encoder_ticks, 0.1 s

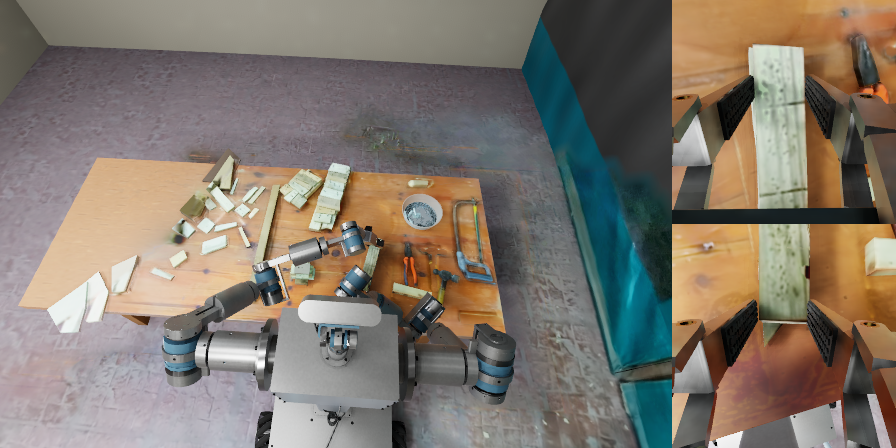R joints 136 -106 -141 -96 3 133 64, 319 -81 56, 35 -20 -91, -25 -96 11, 44. L joints -134 -115 157 -60 -22 73 -59, 534 -136 57, 29 -34 -90, -25 -93 27, 46. Camera -159 -1 1385, 51 2 -86, 6 -100 1
3597,843,448,954,2087,3559,2780,44,528,745,3832,1370,1801,2881,1378,46

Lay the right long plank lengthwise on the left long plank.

3595,842,443,960,2086,3552,2777,0,535,743,3825,1371,1812,2883,1379,0
